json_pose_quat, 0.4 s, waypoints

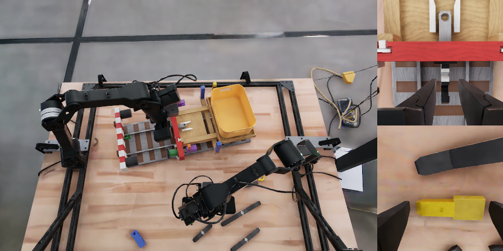R -194 -68 15, -1 1 -100, 1 -100 -1, 75. L 107 87 133, 4 -24 -97, -98 -20 1, 20. Camera -315 -10 1017, 43 1 -90, -1 -100 -1
{"right": {"position": [-0.194, -0.068, 0.015], "rotation": [0.004, -1.000, -0.005, 0.002], "gripper": 0.075}, "left": {"position": [0.107, 0.087, 0.133], "rotation": [0.079, 0.770, -0.627, 0.091], "gripper": 0.020}}

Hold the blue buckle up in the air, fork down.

{"right": {"position": [-0.198, -0.055, 0.049], "rotation": [0.039, -0.997, -0.063, -0.015], "gripper": 0.076}, "left": {"gripper": 0.021}}
